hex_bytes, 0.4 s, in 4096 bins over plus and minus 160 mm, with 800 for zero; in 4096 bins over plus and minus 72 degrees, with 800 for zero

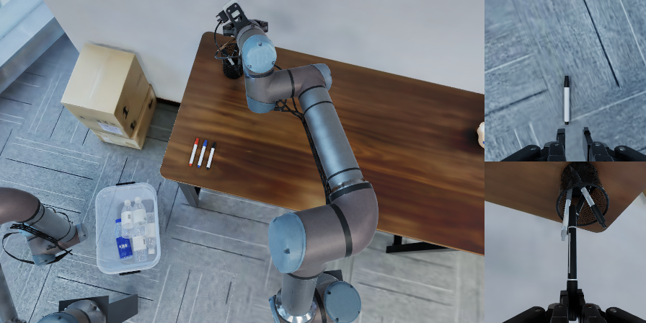R 43 863 704, -11 60 79, -99 0 -14, 12. L -778 1718 150, 0 100 0, 57 0 82, 22. Camera 1854, 5 96 29, 100 -5 0

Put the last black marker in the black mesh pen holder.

80580280B800800800FF0800805807800800800C03
